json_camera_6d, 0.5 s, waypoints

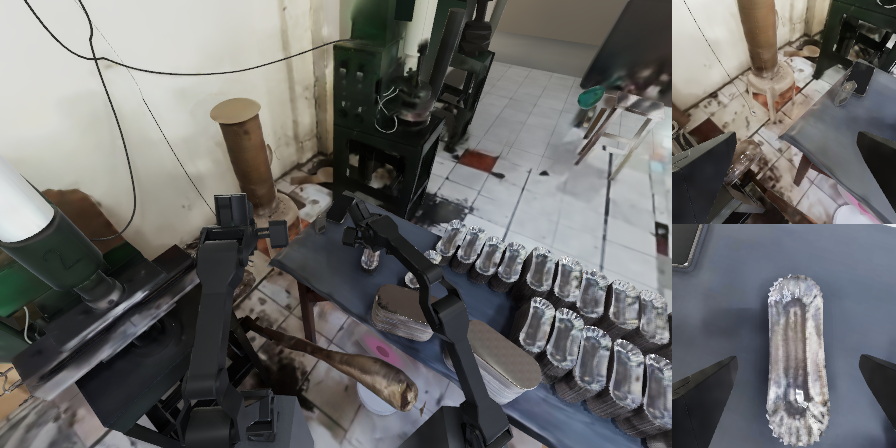R 123 69 992, 13 19 97, 97 19 -17, 86. L -209 18 728, -10 -16 98, 99 -9 8, 86. Camera 871, -1 -69 -72
{"right": {"position": [0.123, 0.069, 0.992], "rotation": [0.221, -0.963, 0.156, 0.966, 0.195, -0.168], "gripper": 0.086}, "left": {"position": [-0.209, 0.018, 0.728], "rotation": [-0.071, -0.983, -0.169, 0.993, -0.086, 0.084], "gripper": 0.086}}

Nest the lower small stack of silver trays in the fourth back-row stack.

{"right": {"position": [0.130, 0.093, 1.044], "rotation": [0.212, -0.965, 0.157, 0.964, 0.181, -0.193], "gripper": 0.077}, "left": {"position": [-0.209, 0.018, 0.728], "rotation": [-0.070, -0.983, -0.169, 0.993, -0.085, 0.083], "gripper": 0.086}}
